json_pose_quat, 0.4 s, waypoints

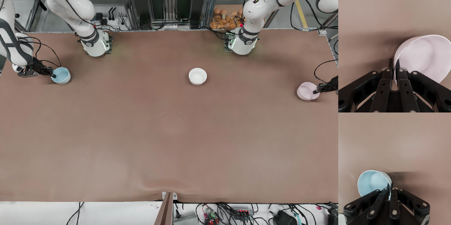R 231 -796 33, 1 22 -98, -3 -98 -22, 5. L 367 945 29, -1 -23 -97, -2 -97 23, 6. Camera 855 32 1036, -33 -3 -94, 0 100 -3
{"right": {"position": [0.231, -0.796, 0.033], "rotation": [0.111, -0.994, 0.014, -0.001], "gripper": 0.005}, "left": {"position": [0.367, 0.945, 0.029], "rotation": [0.116, 0.993, -0.013, -0.004], "gripper": 0.006}}

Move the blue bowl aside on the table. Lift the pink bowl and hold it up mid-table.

{"right": {"position": [0.231, -0.794, 0.033], "rotation": [0.115, -0.993, 0.015, 0.000], "gripper": 0.000}, "left": {"position": [0.365, 0.942, 0.031], "rotation": [0.116, 0.993, -0.013, -0.003], "gripper": 0.000}}
